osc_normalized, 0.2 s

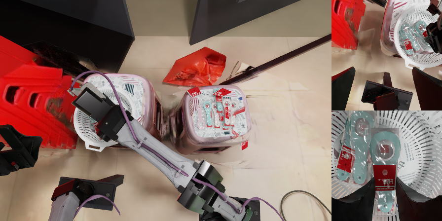R 286 206 175, 34 46 -82, 81 -59 0, 28. L 155 337 392, 73 19 -66, 25 -97 0, 87. Camera 156 -13 806, 27 3 -96, 11 -99 0

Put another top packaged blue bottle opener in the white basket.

[-0.003, -0.007, -0.082, -0.030, 0.024, -0.001, 1.00, 0.000, 0.000, 0.000, 0.000, 0.000, 0.000, -1.00]
